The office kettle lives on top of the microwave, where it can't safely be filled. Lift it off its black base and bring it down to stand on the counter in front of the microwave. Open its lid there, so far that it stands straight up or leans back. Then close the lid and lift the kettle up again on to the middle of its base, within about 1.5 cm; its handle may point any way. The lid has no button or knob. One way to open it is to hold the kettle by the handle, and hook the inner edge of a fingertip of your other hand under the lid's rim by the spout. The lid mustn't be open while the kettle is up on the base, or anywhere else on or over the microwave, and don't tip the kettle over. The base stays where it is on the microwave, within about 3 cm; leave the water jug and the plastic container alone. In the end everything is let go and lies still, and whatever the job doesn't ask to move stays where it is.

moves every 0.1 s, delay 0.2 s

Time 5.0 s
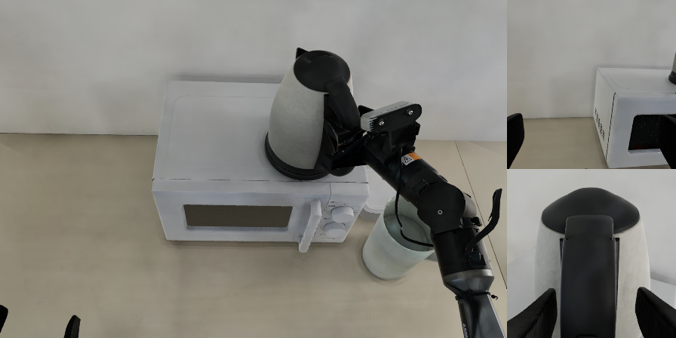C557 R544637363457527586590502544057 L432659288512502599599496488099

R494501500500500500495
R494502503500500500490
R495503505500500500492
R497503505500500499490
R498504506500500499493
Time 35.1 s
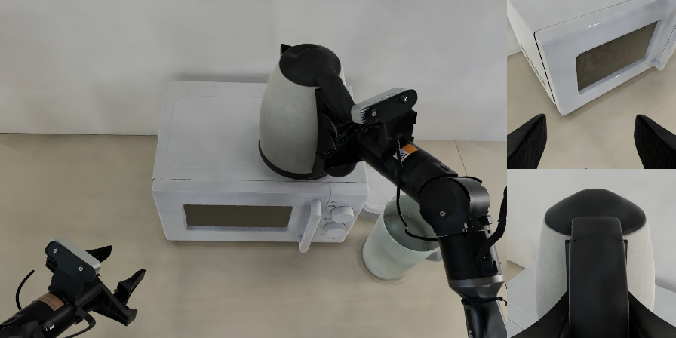C557 R538627358454531583587498549029 L455675313544555570584502446065

R504496509501501504490
R502496507501500504490
R502495506501500504490
R501496505500500504490
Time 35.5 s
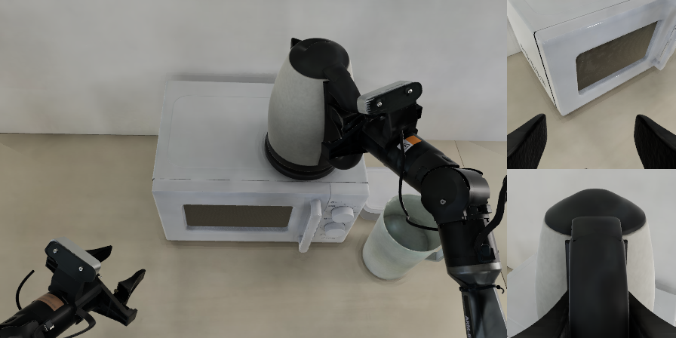C557 R541628362456530585589499546029 L455675313544555570584502446065

R501496505500500504490
R501495505500500504490
R499495503500500504490
R498494501500499504490
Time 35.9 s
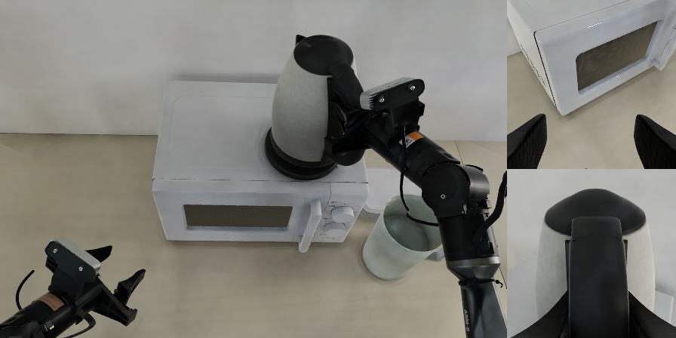C557 R542628365458530585589499545029 L455675313544555570584502446065

R496494499500499504490
R496494498500499503490
R496495498500498504490
R496496498500498504490
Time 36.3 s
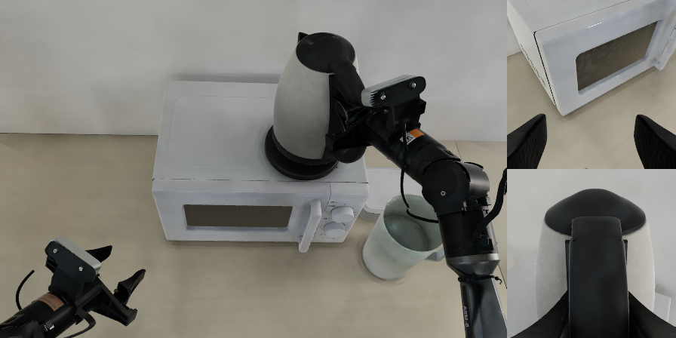C557 R543628365458530586590498544029 L455675313544555570584502446065

R496497498500499503490
R497498498
R498499499
R499499499
